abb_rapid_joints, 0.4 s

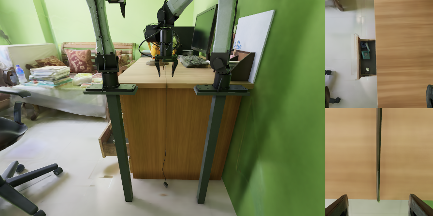R joints 61 92 55 -52 0 59, 126 0 39, 1 1 -100, 4 -100 -1, 61. L joints 12 76 97 -83 7 11, 275 268 304, 48 -2 -88, -2 -100 1, 98. Camera -596 -1 206, 90 2 -44, 3 -100 0
T_ROB_R: MoveAbsJ [61.1,92.1,54.9,-52.3,0.0,59.3], vmax, fine, tool0;
T_ROB_R: g_MoveTo 61.0;
T_ROB_L: MoveAbsJ [11.9,76.3,96.9,-82.9,6.8,11.0], vmax, fine, tool0;
T_ROB_L: g_MoveTo 98.2;

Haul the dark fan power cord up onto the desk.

T_ROB_R: MoveAbsJ [61.4,92.4,54.2,-52.4,0.0,59.8], vmax, fine, tool0;
T_ROB_R: g_MoveTo 60.0;
